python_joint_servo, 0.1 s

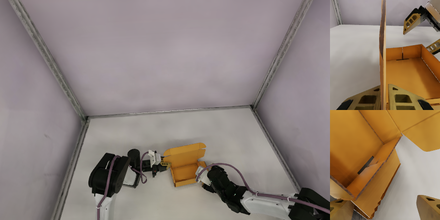R joints 40 83 24 14 24 -33, 291 -150 47, 75 10 -65, 60 -51 62, 62. L joints -16 130 48 71 69 11, 351 42 64, 7 -99 -7, -100 -8 2, 1. Camera -41 63 884, 68 -2 -73, -7 -100 -3
right.servo_j([0.701, 1.448, 0.416, 0.241, 0.415, -0.573])
right.gripper.move(0.062)
left.servo_j([-0.274, 2.275, 0.830, 1.232, 1.209, 0.190])
left.gripper.move(0.001)

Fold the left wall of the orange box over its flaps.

right.servo_j([0.674, 1.378, 0.365, 0.230, 0.371, -0.339])
left.gripper.move(0.000)
